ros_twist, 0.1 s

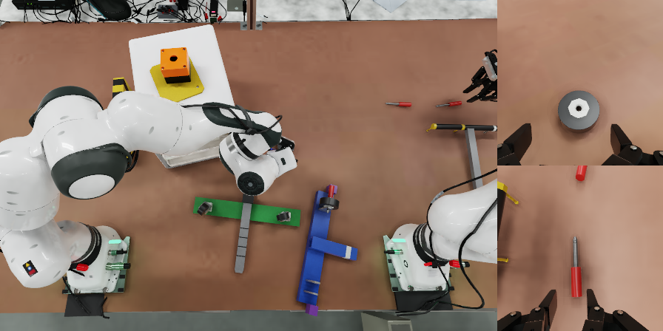R 550 -822 70, -2 26 -96, 100 7 0, 38. L 330 -90 63, 59 -32 -74, -47 -88 0, 89. Camera -98 20 1039, 36 0 -93, -1 -100 -1

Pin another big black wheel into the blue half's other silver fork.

right_twist: {linear: {x: -0.002, y: 0.017, z: -0.056}, angular: {x: 0.00, y: -0.01, z: 0.04}}
right_gripper: {position: 0.038}
left_twist: {linear: {x: 0.038, y: -0.020, z: -0.046}, angular: {x: 0.00, y: 0.00, z: 0.00}}
left_gripper: {position: 0.089}
